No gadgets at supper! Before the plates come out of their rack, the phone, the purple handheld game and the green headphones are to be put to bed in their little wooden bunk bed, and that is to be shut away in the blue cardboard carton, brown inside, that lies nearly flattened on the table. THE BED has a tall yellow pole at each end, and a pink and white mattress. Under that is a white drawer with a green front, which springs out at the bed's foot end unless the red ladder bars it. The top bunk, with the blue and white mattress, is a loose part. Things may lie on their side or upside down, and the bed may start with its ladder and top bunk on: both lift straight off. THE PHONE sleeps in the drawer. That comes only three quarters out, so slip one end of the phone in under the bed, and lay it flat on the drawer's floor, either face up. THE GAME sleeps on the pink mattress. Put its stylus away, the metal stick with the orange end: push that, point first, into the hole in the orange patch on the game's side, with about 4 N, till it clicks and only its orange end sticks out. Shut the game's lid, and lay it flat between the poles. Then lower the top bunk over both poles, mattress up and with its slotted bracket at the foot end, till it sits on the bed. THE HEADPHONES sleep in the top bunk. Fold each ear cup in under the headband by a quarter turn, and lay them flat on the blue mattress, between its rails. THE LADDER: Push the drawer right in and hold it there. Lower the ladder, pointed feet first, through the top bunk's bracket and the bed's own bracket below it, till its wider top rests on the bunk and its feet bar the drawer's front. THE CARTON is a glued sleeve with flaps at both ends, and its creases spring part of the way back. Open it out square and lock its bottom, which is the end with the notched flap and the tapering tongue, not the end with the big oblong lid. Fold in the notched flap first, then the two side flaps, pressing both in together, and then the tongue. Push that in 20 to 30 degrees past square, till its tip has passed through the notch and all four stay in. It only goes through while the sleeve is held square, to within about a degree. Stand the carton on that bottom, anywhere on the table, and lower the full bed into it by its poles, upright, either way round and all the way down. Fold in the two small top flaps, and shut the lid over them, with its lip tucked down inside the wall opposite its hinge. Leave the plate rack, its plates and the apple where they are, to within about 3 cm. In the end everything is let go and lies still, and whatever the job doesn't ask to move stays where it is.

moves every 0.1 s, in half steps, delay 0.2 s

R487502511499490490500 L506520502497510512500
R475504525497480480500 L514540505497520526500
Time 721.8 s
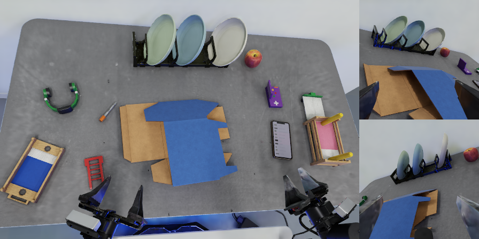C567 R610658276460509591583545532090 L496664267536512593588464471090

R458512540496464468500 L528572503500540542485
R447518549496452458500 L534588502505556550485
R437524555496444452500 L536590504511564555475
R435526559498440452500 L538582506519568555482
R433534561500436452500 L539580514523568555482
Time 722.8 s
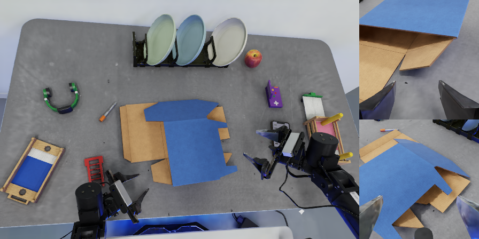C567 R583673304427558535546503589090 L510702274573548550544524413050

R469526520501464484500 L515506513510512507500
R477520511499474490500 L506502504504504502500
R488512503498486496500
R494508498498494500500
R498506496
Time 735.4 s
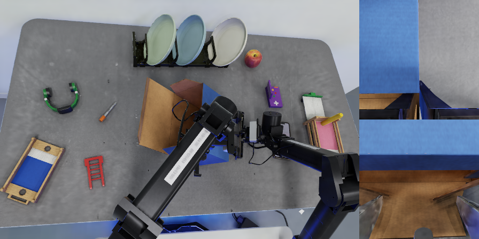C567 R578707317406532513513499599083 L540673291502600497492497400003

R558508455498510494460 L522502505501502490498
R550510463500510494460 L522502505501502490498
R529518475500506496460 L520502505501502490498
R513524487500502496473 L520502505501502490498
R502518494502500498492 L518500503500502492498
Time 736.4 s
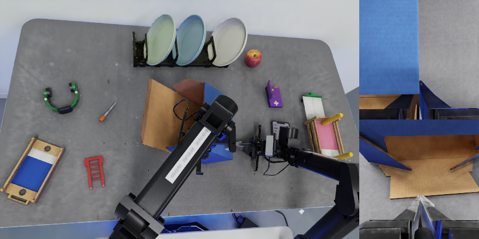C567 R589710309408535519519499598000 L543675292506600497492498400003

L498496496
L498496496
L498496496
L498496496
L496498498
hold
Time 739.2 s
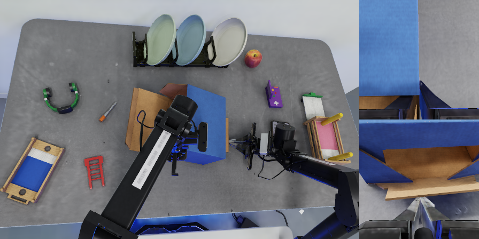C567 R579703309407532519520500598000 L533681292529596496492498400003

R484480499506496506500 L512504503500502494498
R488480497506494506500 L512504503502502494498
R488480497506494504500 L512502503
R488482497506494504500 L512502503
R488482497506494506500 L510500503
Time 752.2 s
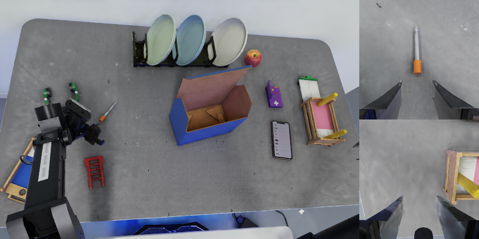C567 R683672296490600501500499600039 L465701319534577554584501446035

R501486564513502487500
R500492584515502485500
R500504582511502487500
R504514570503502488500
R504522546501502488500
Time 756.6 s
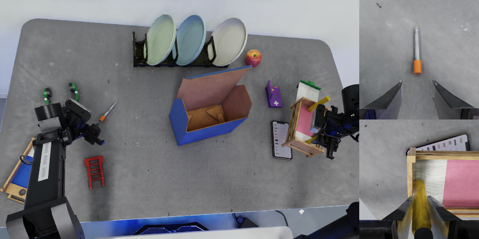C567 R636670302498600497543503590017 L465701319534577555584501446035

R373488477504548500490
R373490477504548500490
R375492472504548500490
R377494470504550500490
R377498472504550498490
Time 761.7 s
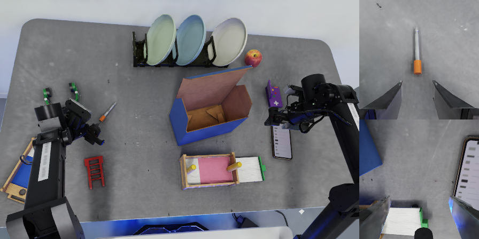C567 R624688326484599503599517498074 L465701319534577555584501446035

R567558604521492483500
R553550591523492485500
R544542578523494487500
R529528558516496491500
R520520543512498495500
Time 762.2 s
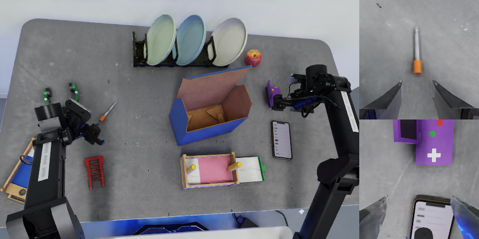C567 R638699345495599517600504504075 L465701319534577555584501446035

R507514522506498498500
R501510510
R498508506
R496508504
R496508502
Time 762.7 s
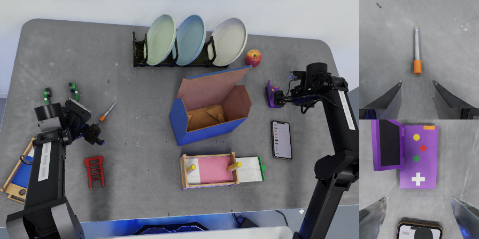C567 R641701350499597522600500506075 L465701319534577555584501446035

R496510502
R496508502
R498504502
hold
hold
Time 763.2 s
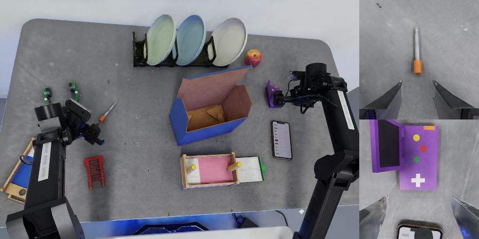C567 R641702351499598522600500506075 L465701319534577555584501446035

hold
hold
hold
R498518504 L507518512
R498534508 L517534525500498500500
R497546512 L522544531
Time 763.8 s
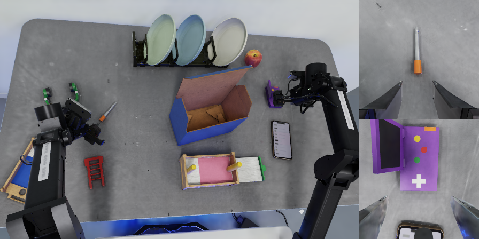C567 R641703351498598522600500506075 L466703321534577554584501446035

R497546514 L518542531
R495534512 L511534527
R495526510 L507524522
R496512506502500500460 L501512514500498502465
R496506504502500500460 L500504506500498502465
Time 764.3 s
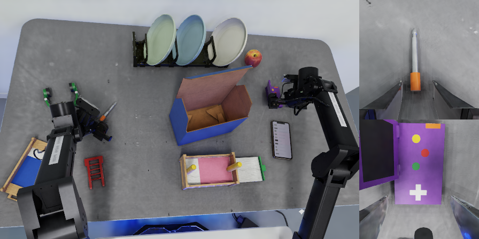C567 R641712353498598522600500506075 L470711326534577554584500446035

R496500502500500500460 L498502502500498502480
R496500502500500500460 L500502502500500502489
R496500502500500500460 L500502500500500502489
R496500502500500500460 L500502500500500502489
R496476498 L500480500
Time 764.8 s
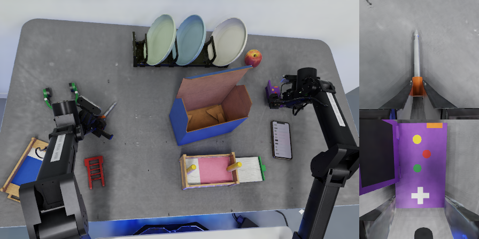C567 R641713353498598522600501506056 L470712327534577555585501447011

R496454494500496500490 L502458498
R488432469496478504490 L523438481502512502490
R477418445494460508490 L544432464502524502490
R464402418493446512490 L571426442498540500490
R457396402493440512490 L588422428496548500490
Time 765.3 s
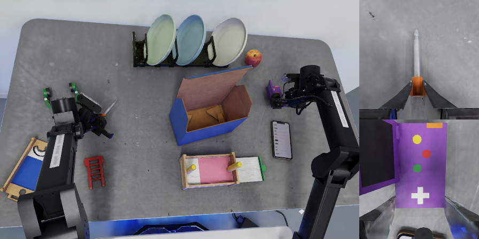C567 R638703348494598518598503518056 L473701324535577554582503442011

R449400391495438510490 L598422421496554498490
R442408385499438510490 L600426419496558498490
R430418384501436510490 L602432417496558498490
R426422386504436508490 L604432415498556496490
R416430390506436508490 L608434417500554494490
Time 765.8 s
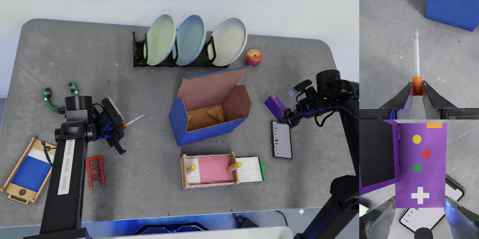C567 R627681322481598508579511560056 L495683308553578534551502414011

R407434391506434508490 L608436421502550494490
R393444398508432506490 L610442434502546496490
R385452404508434504490 L609446444500544496490
R378468416508440502490 L592460455496536498490
R378482426508446498490 L578472462492530498490
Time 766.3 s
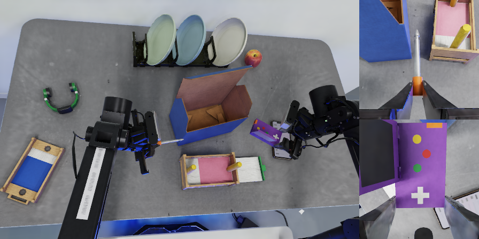C567 R604667298476597501537508593056 L521668293563576512513505401011

R397492441508458496490 L551482473492520500490
R416496454510470497490 L535488480494514500490
R448496469508484498490 L517492487496508500490
R463494478506490500490 L507496490
R484494491 L500498492
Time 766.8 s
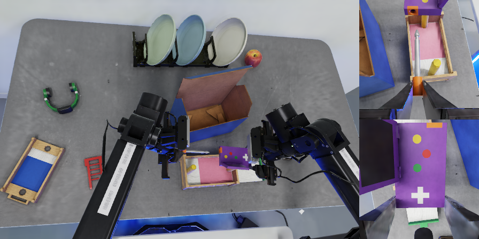C567 R580666284478598499503502600056 L533664289564577500498501400011

R494492494 L500498494
R502494498 L500498494
R502494498 L500498494
R502492498 L500498496
R502492498 L502496496
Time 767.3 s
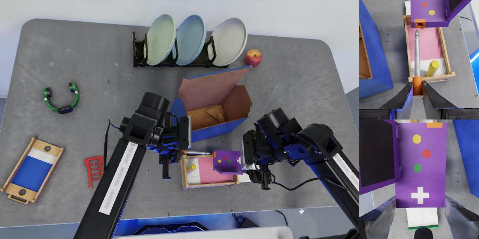C567 R578666283479598500501501600056 L533665288564577499497501400011

R500494498 L502496498
hold
hold
hold
hold
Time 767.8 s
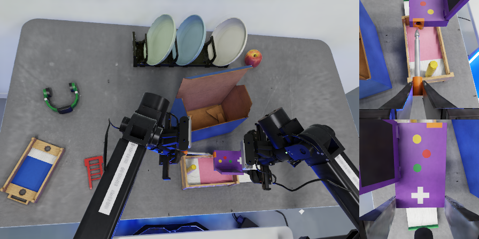C567 R578665283478598500502500600056 L533664288564577499497501400011

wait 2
L506500494500496496490
L511502489500494492490
L518500495500494492490
L524500503
L534502504
L540502502
L550502503
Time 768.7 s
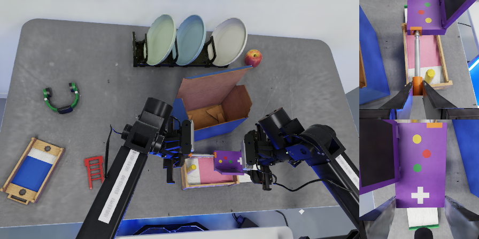C567 R578665283478597500502501600056 L538664286567574500499501400011

L554500505
L548500504
L538502504
R498502502 L530502504
R494502502 L528502503
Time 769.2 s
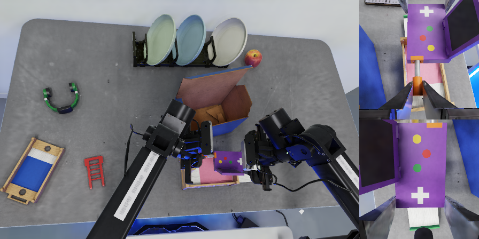C567 R578665283477597500502501600056 L550664286567574500499501400011

R490500501 L526500501
R484500499 L528500501
R480500499 L524498499
R476498499498500508490 L520496499
R474496499499500510490 L518494499
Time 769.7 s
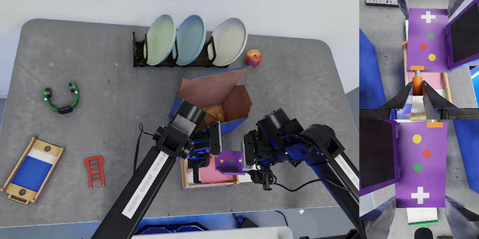C567 R579665283482598501502499600056 L552665287565576501500501400011

R474498499499500512490 L518494499500502494490
R474498499499500512490 L518494499500502494490
R474496499497498512490 L518492499500502494490
R474496499499498512490 L516492499500502494490
R476496497497498512490 L514494497500502494490
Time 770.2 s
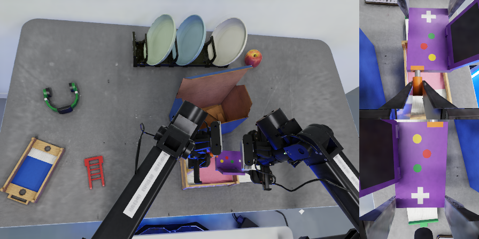C567 R579665283482598501502499600056 L553665287565576501500502400011

R482498497498498508490 L508494498
R482496497498498508490 L508494498
R484496497498500508490 L508494496
R484496497498500508490 L508494496
R484498497498500508490 L508494498
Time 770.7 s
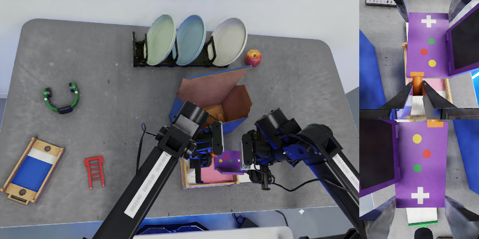C567 R579665283482598501502499600056 L553665287565576502501502400011

R484498497498500508490 L508494496
R484496497498498508490 L508494496
R484496497498498508490 L508494496
R484498497498498508490 L508494496
R484498497499498510490 L508494498
R484498497499498510490 L508494496
R484496497498498508490 L508494496
R484496497498498508490 L508494496
R484496497498498508490 L508494496
R484498497498498508490 L508494498
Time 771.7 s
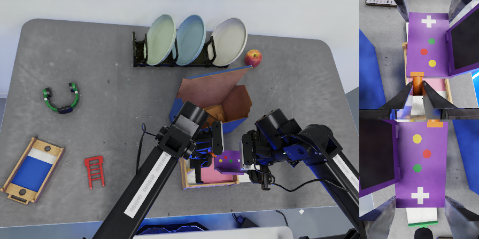C567 R578665283482598501503499600056 L553665287565576502501502400011

R484498497498498508490 L508494496
R494498498498498508490 L502498498
R504500498498498508490 L494500502
R502500498500498508490 L496498500498502496520
R504498498 L498498500500502496520
R508500496 L494500500500502500514
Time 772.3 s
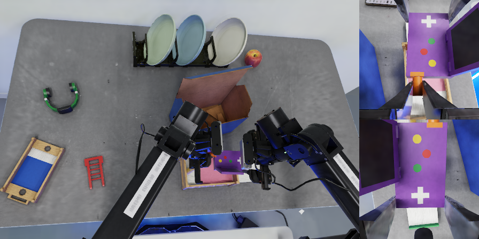C567 R578665283477597500503500600056 L553665287567574501500501400016

R510500501 L494502496
R510500503 L494502496
R510500503 L494504496
R510500503 L494504496
R510502503 L476496497
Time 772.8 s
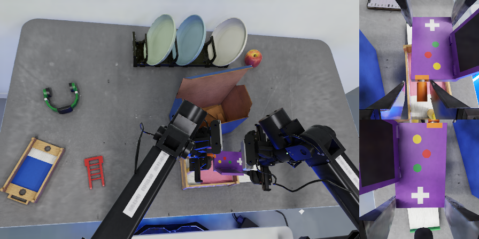C567 R577665283476597500502501600056 L553664287568574501500501400029

R510502503 L456488500
R512502499498502494490 L444484497
R516504495496502492490 L442488495504496506500
R516504497498502492490 L461490470504496504489
R512504499498500494490 L479494449504496500489
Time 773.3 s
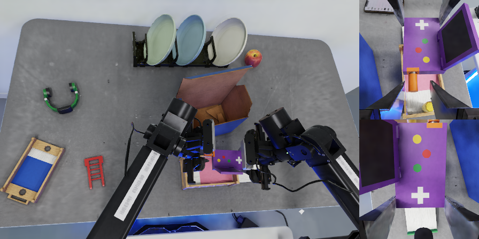C567 R577665283475597500501500600056 L547660285571571498498500400030

R508504498 L491492441506496498483
R504502500 L495492448506496498488
L492496466504494502487
L491502482504492504493
L488508499504492506500
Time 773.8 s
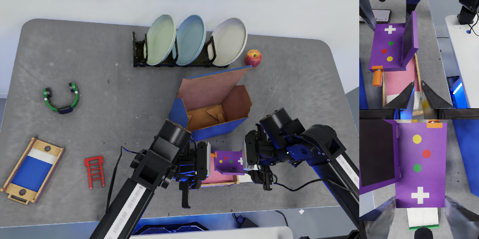C567 R578665283478597500502501600056 L547656270575566497495502400000

L488510509504492508500
L487512513504492508500
L485512513504492508500
L485510513504492508500
L485510513504492508500
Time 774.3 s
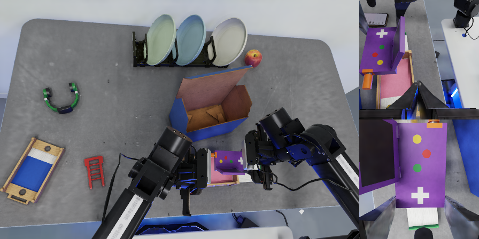C567 R578665283478597500501501600056 L547656268576565498496502400000

L487510513504494508500
L492506508502496506500
L496504504
hold
hold
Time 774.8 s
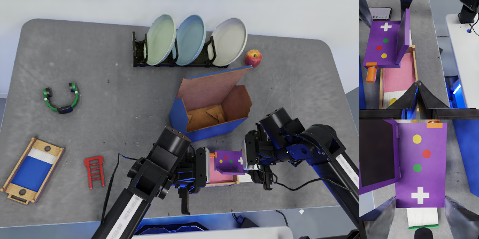C567 R578665283478597500501501600056 L546657269573568501499503400000

hold
L522498501
L542496500
L560492499
L566492501498498498500
L554494503
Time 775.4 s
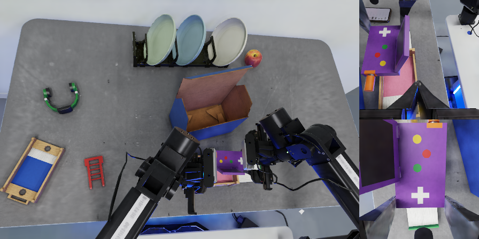C567 R578665283478597500501501600056 L552656269573568500498503400000

L538496502
L519484525
L508472546
L501486562
L501502566
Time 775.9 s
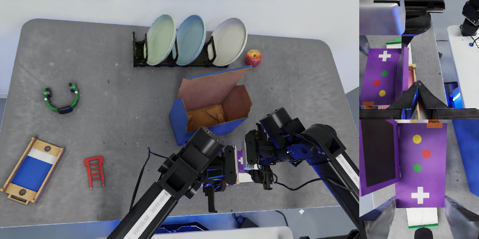C567 R579665283478598500502500600056 L561653273573568500499501400000

L501530560
L501544550
L498544530
L497538516
L478506507
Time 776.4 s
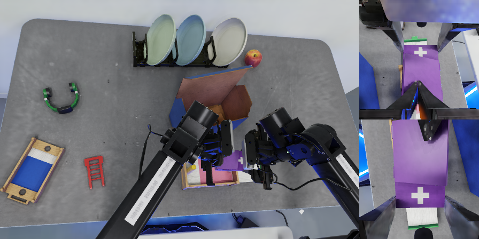C567 R579665283478598500502500600056 L560659286573568500500500400000

L456480504
L436484499
L428494494
L450522491
L474540493
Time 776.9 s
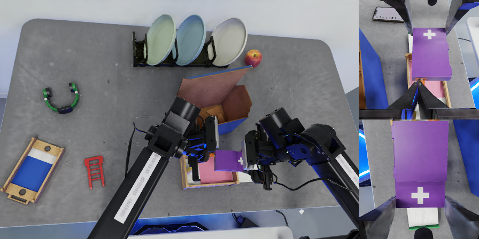C567 R578665283478597499501501600056 L548658288573568502501502400000

L506534494
L524520499
L534506500
L534504500
L500494500
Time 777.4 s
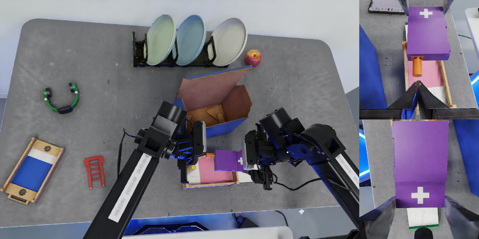C567 R578665283478597499501501600056 L548665286573568500499502400000

L468482502
L454462498
L456446496
L470454490
L481470489
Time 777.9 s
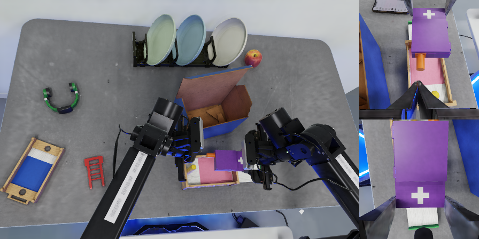C567 R579665283478597500501501600056 L542658288573568502501502400000

L493488490
L498496494
L502500496
L502500496
L504498496
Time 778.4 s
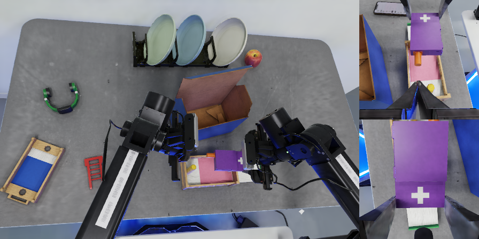C567 R579665283478597500501501600056 L539655287573569501500502400000

L504498496
hold
hold
hold
hold
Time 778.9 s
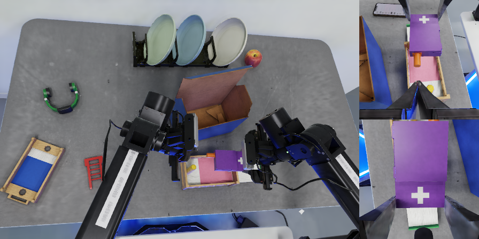C567 R578665283478597500501501600056 L539654287574568501499502400000

R498480504502502500490 L474508501498494506500
R497462510 L448516499495486512500
R497466512508504496490 L404532501487476521500
R498480508510504493490 L372546501482468529500
R494512508509502488490 L358556497478464533514
R490538509505502486490 L352556494478464535509
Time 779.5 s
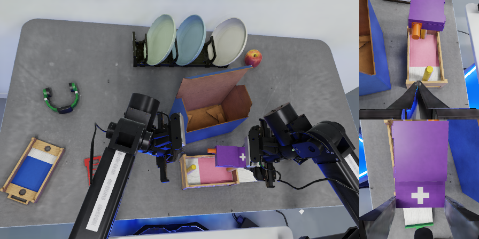C567 R577658285477597505502495600056 L524659287566575505513494401000

R486576505499500486490 L354554495476464535510
R482598501495498486490 L352554494476464535500
R486594497495498488490 L352554492476466533509
R488580495495498490490 L352554492476466533507
R494556498498498492490 L354554491476466533510
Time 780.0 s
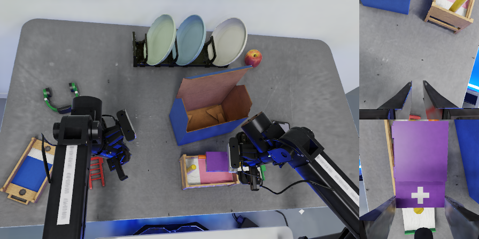C567 R573675283487599501498499600056 L489671287543590507546485413016

R498542500498500494490 L354552491476466533507
R502520502 L352550490478466533509
R502510504 L352550490478464535506
R504504504 L350548490476464535500
R504504504 L350546492476462535500
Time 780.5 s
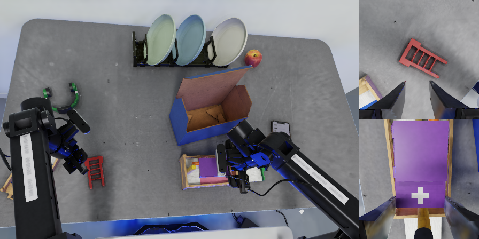C567 R572683282489599499497501600056 L454684285519598498573485433030

R504504502 L354546491476464533500
R504504502 L360542491478464533500
R504504502 L380536490481470527500
R502502502 L399530487483474523500
L433522487485482517500
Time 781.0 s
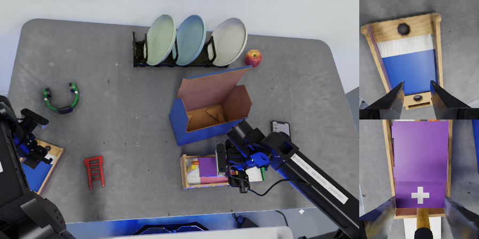C567 R572683282490599499498501600056 L421695284497599483591495458030

L455514486487488511500
L478506491494494508500
L488502491496496504500
L494500494
L494498494
